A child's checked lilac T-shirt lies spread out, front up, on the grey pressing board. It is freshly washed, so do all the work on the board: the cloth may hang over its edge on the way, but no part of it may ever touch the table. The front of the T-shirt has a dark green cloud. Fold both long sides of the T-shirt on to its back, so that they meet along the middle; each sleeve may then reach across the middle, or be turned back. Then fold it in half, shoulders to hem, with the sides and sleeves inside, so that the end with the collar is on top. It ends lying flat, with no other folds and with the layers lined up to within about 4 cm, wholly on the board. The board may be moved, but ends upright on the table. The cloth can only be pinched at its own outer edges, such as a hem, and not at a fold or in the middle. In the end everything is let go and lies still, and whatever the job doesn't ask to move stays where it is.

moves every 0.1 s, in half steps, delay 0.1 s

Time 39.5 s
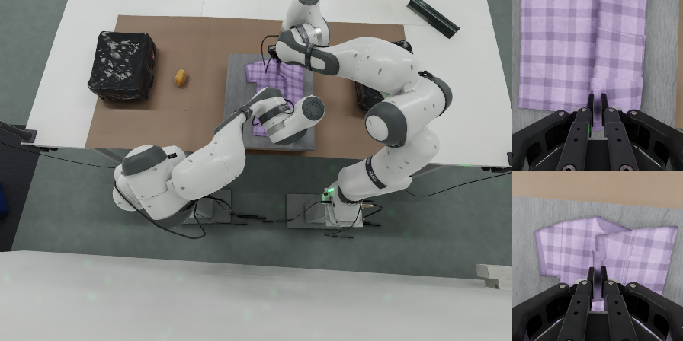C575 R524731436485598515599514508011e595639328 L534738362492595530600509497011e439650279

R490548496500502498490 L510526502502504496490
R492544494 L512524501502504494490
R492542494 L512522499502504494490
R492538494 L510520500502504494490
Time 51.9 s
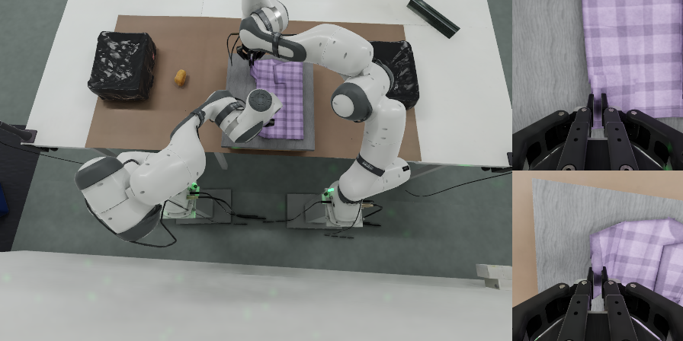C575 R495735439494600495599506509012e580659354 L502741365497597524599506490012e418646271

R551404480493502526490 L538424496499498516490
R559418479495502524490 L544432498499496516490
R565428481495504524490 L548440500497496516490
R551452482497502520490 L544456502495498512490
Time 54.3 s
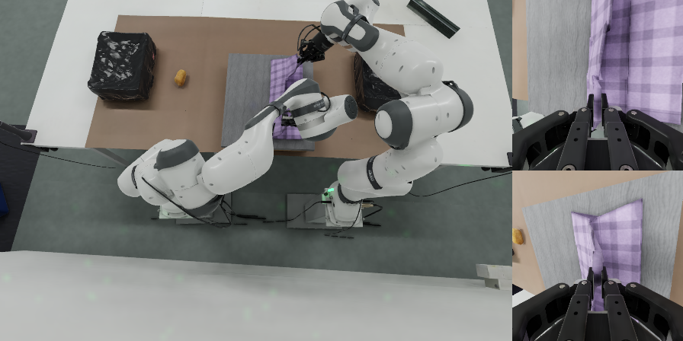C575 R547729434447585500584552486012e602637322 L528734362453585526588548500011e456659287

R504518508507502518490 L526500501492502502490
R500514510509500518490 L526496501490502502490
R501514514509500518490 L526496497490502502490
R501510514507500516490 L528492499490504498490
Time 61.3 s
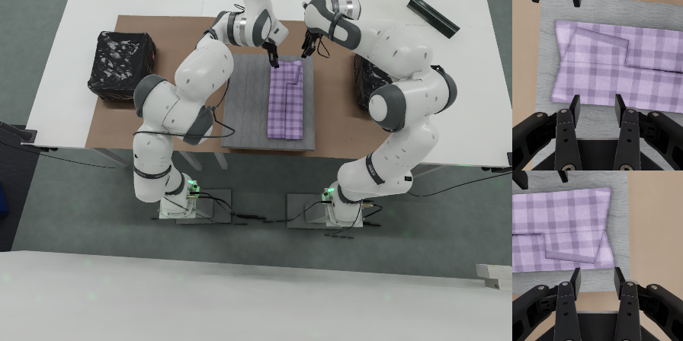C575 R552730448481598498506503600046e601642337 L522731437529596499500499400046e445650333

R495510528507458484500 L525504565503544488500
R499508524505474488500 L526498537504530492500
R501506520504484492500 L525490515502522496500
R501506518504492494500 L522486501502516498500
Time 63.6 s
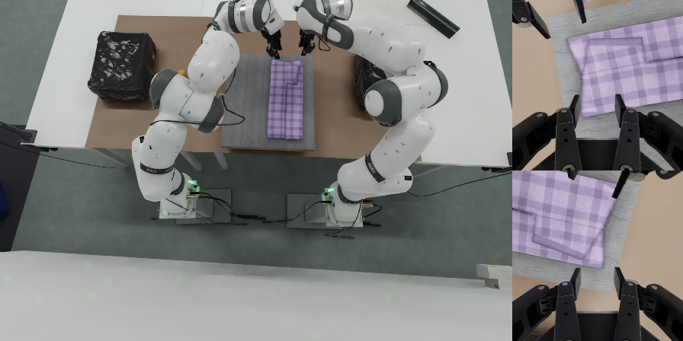C575 R552732452490599498483500599046e600646343 L525732447534594493477501403046e451659345

R493564514 L494560542500502502500
R491562518504502500500 L498558542
R493556516 L502550536
R495546514 L505540526
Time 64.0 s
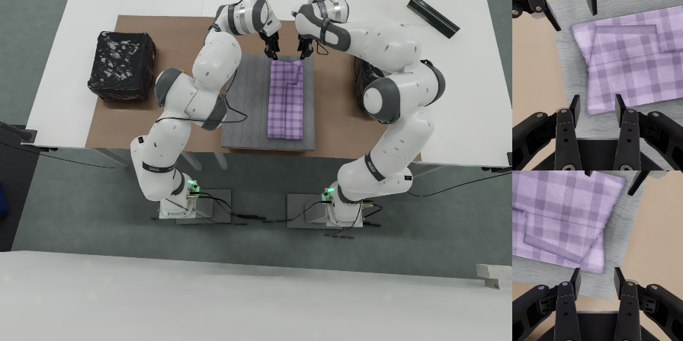C575 R551740453491600497482501598046e600647345 L523740452534594492477500403046e452663348

R496538510 L507532518
R496532510 L507524514
R498524508 L505516512
R498524508 L505514512
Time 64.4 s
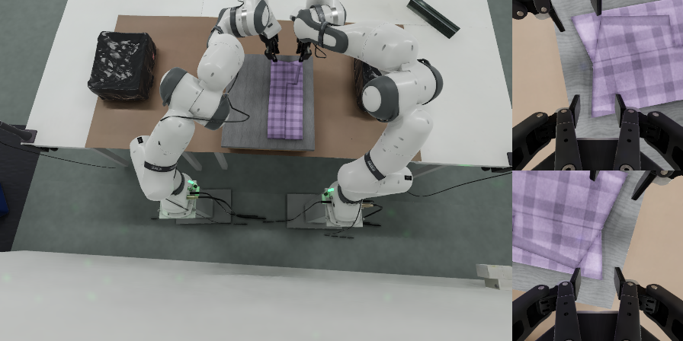C575 R551744453491600498482501598046e600648347 L523745453533594491477499403046e454666350

R498526508 L505516512
R498528508 L505520512
R498528508 L505520512
R498524508 L505516512
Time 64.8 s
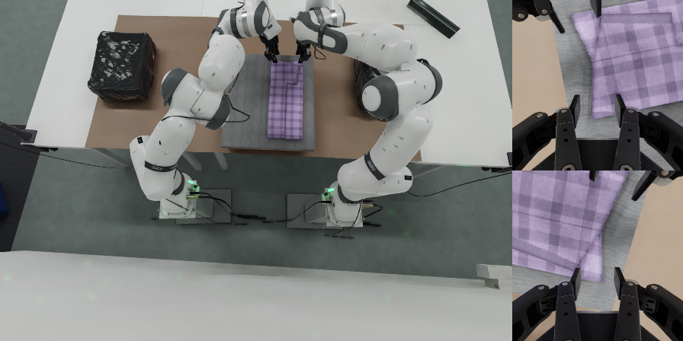C575 R551746453491600498482501598046e600649348 L523746453533594491477498403046e454667350

R500518508 L503512512
R500514508 L503508512
R500510508 L503506512
R500510508 L505504512
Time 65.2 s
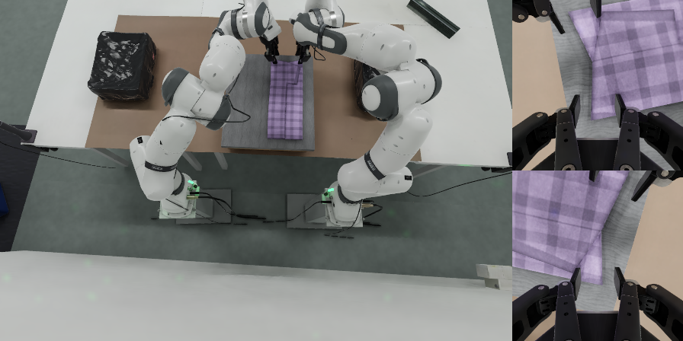C575 R551748453491600497482501598046e600649348 L523747453533594490477498403046e455667351

R500510508 L505504512
R500510506502504500460 L502506508504500500460
R500508502502502500460 L502506506502500502460
R500504502502500500460 L500504502502500502460
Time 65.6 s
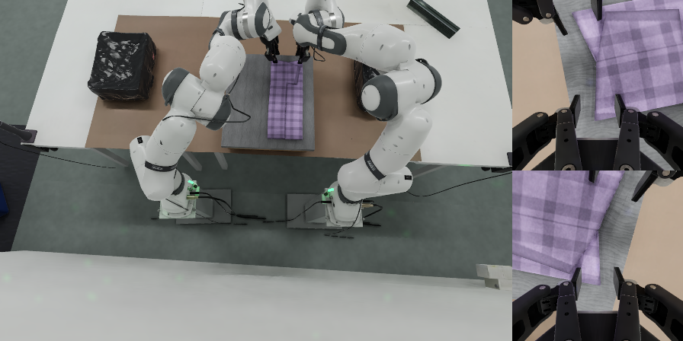C575 R551749454491600499484499599036e600649348 L524748455533594492477500403037e455667351

R500500500500500500473 L500500502500500502472
R500498500500500500488 L500498500500500500488
R500498500500500500489 L500498500500500500489
R500498500500500500489 L500498500500500500489
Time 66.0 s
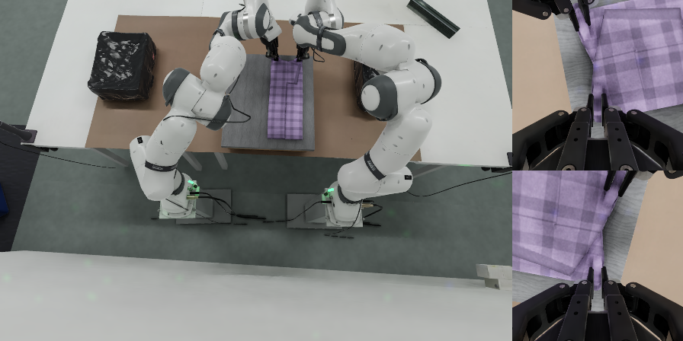C575 R551749454491600499484499599012e600649348 L524748455533594493477500403012e455668351

R500498500500500500489 L500498500500500500489
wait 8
R499470488504502500490 L497472488504498500490
R499444478508506500490 L497446478508494500490
R496410462514508499490 L496412462514492499490
R497386446516510501490 L493386442516490497490
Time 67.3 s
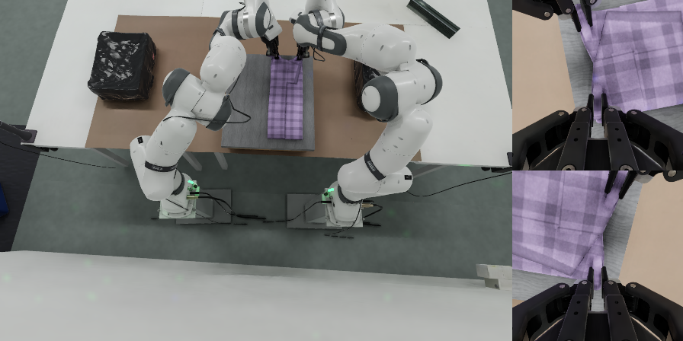C575 R550745455491600502485497599012e600648346 L524745456533594496477504403012e455666349

R496378426518510503490 L486378421516486497490
R494378414518512505490 L477378405514486497490
R495388398518512505490 L473392389512486495490
R497398388518514505490 L470406377512486495490
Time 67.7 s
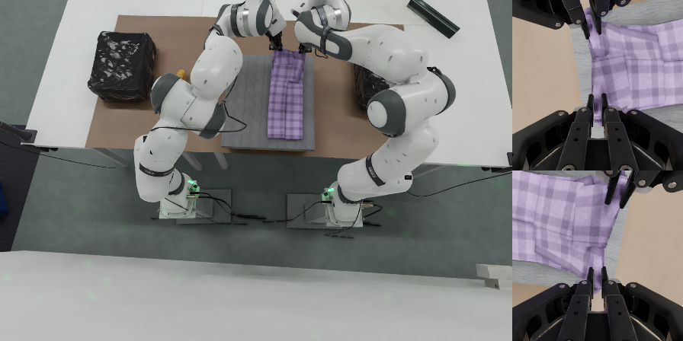C575 R550727448492599512490487599012e599640331 L526726451534594509481516403012e450656337

R496412376518514505490 L469422363512486493490
R498422366518514505490 L471436355508488494490
R499450396514510505490 L478472373500494492490
R499454392514508505490 L482494379494498490490
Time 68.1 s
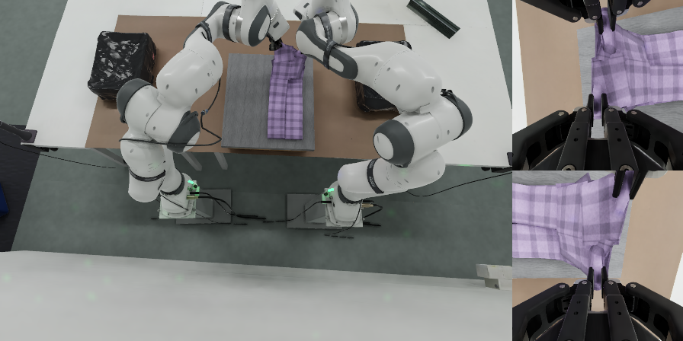C575 R549712433493597522495478597012e598635310 L524708438531592525488530405012e435643325

R500476426510506506490 L483508403493500488490
R498468414510508506490 L487490391499498488490
R496472408512508507490 L494486376501500486490
R493474396512508507490 L498482366503500486490
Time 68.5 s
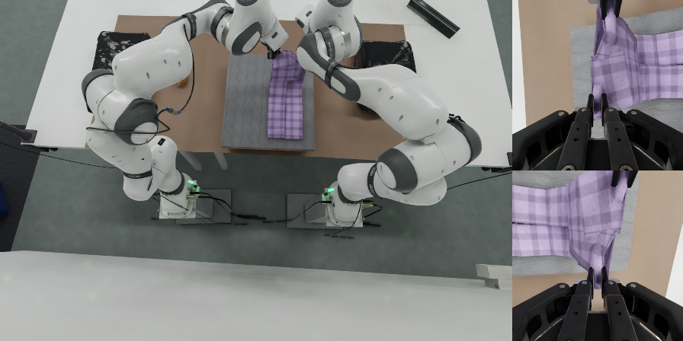C575 R549705420494596529499471596012e598635291 L521704425530591529492533406012e411637329

R495478390514506505490 L494484370505502486490
R497490386514506505490 L488502376508500490490
R497500386514506505490 L484516379510500494490
R499508390514506505490 L482524383512500493490
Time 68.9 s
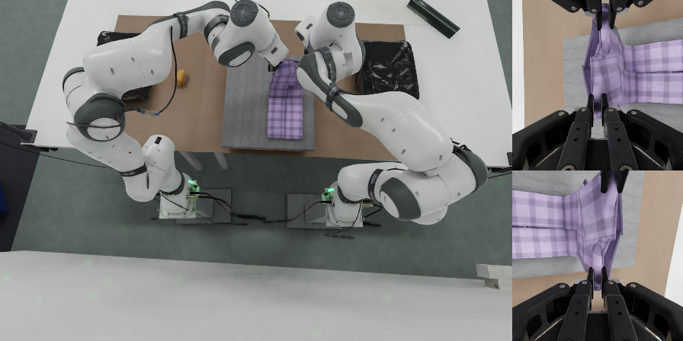C575 R547702406495594534501466594012e600638275 L521700409533588534495538407012e396637330

R499520392514504505490 L482534383512500493490
R499528396514504505490 L480542385512500493490
R499532404514504505490 L477544393512500495490
R500540406514504505490 L477552395512500495490
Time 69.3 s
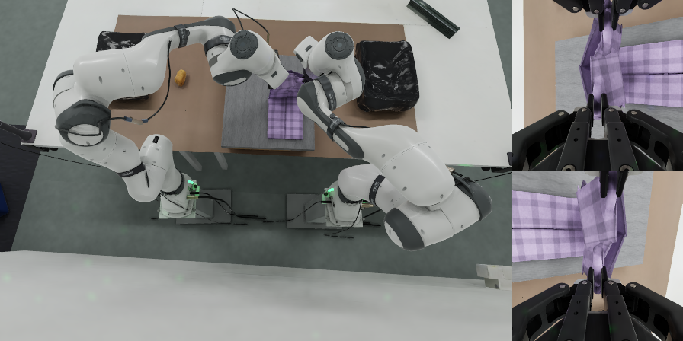C575 R546704393495592539503461592012e604644261 L521702397533586539496543410012e389638328

R500548410514504505490 L477556399512500493490
R502546420512504505490 L478554409512500493490e448514502
R502554424512506505490 L478562413512500493490e454512506
R503558428512506505490 L478566413512498493490
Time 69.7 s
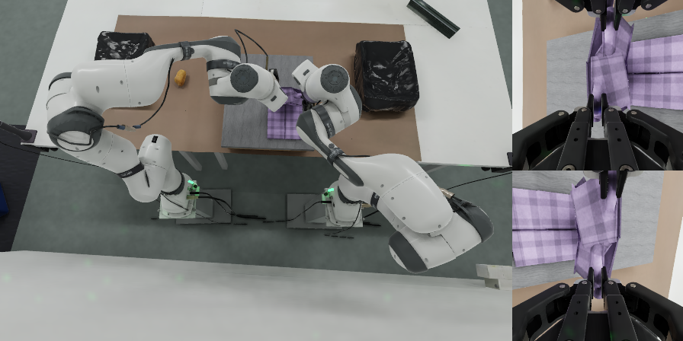C575 R546711381496590544504456590012e609652249 L521709385532583546497549413012e386638326

R503548442510504506490 L482556423510500494490
R503554444510504506490 L484562423510500496490
R503560446510506506490 L486568427512500495490e483508517
R501564444508506506490 L484572427512498495490e489506523
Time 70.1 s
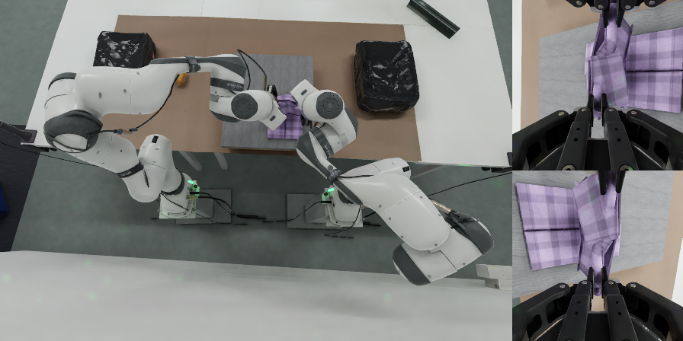C575 R546719372497588548506452588012e614659242 L520717376532580551499554416012e385638325

R503562446508506506490 L486572427512498495490
R504542460506504506490 L485556443508500498490
R502532466504504506490 L486546453508498498490
R501524470502504506490 L486538461510498498490e499506524
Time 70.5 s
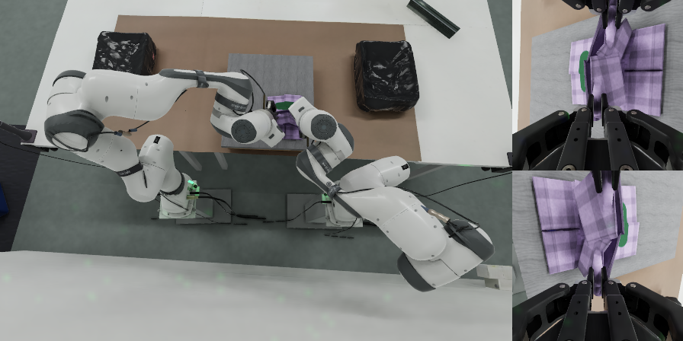C575 R546728365499586550508450586012e619665238 L519726368532577555501557418012e386638327

R499522472500504506490 L488536463510498498490e501506526
R499518476500504506490e507538476 L490534464508498500490
R499516478500502506490e505538476 L490530468506498500490
R501514480 L489526475506498498490
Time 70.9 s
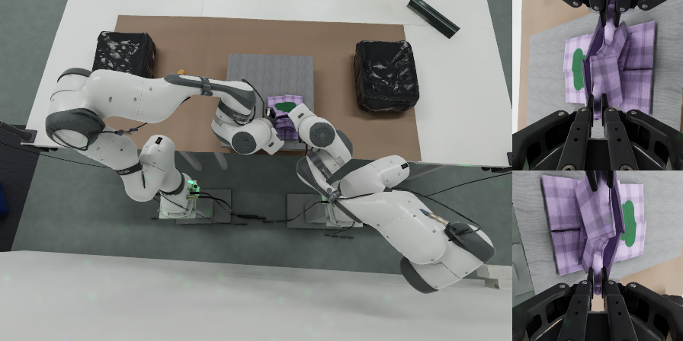C575 R545732361499586551510450586012e621667236 L519729363531576557502560420012e387638329

R503512480500502504490 L489526479508500498490e501504522
R501512478 L489528477508500498490e505504522
R501514476 L491530474508500500490
R501514476498504504490 L491528474506500498490
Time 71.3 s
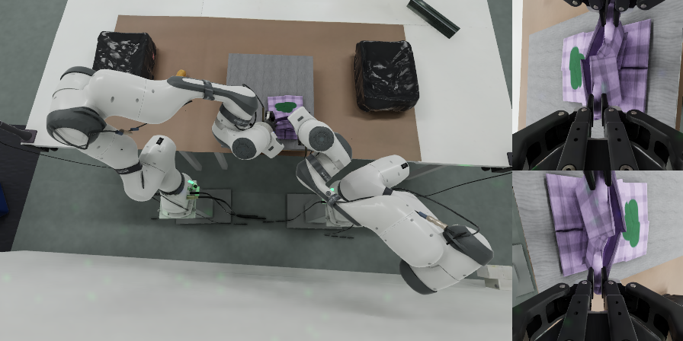C575 R546734360499586551510449585012e622669235 L519731362531575559502561421012e388638330

R501510480 L491522480
R501506484 L491520486
R501502488 L492518490
R501502488 L492516490
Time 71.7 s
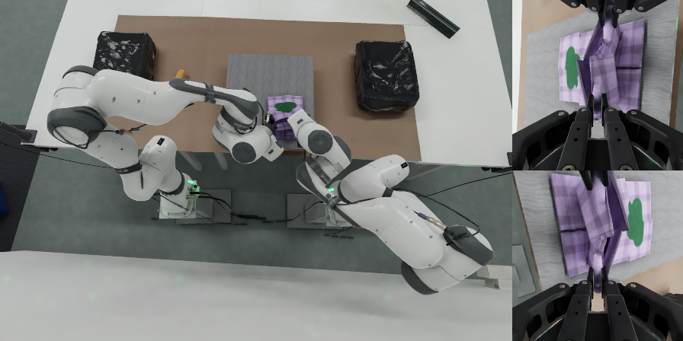C575 R545735358500586552511449585011e623670235 L519732360531574559503562421012e389638330

R501502488 L492516490
R502500490 L492516490
R504498494 L492514492
R502498498 L492512496
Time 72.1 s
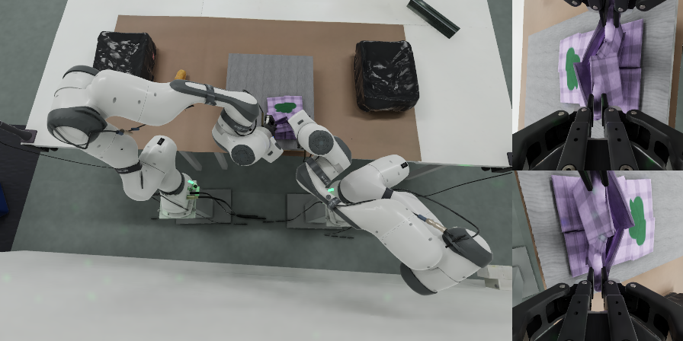C575 R545735357499586551514450585011e623672234 L518733359532573560503563422012e389638330

L494506498
hold
L502496498
L502496498
